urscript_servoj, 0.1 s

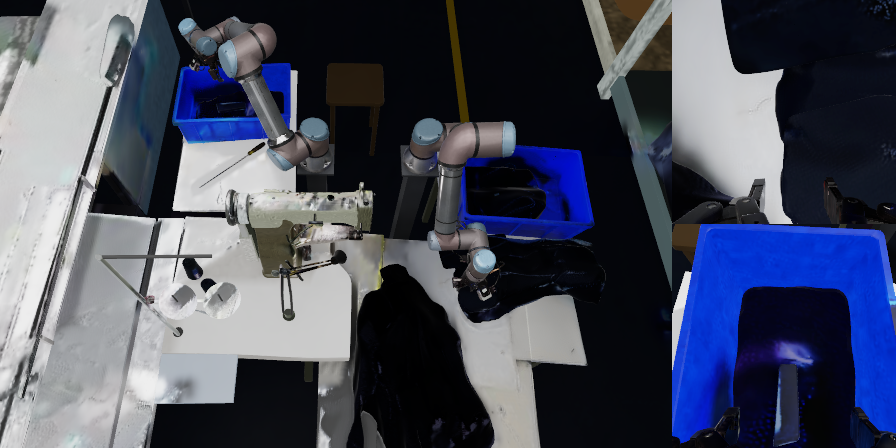R joints -50 -53 84 -110 -104 -53, -452 -695 262, -2 29 -96, 100 8 0, 87. L joints 93 -52 110 -147 -90 5, 560 398 126, 0 0 -100, 2 100 0, 50. Camera 1272 -132 2087, -45 0 -89, -2 100 1
servoj([-0.8804, -0.9316, 1.4610, -1.9175, -1.8157, -0.9222]) # right
rq_move(1) # right
servoj([1.6307, -0.9027, 1.9139, -2.5666, -1.5685, 0.0921]) # left
rq_move(108) # left

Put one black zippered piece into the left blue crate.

rq_move(0) # right
servoj([1.6285, -0.8677, 1.9302, -2.6193, -1.5676, 0.1220]) # left
rq_move(109) # left
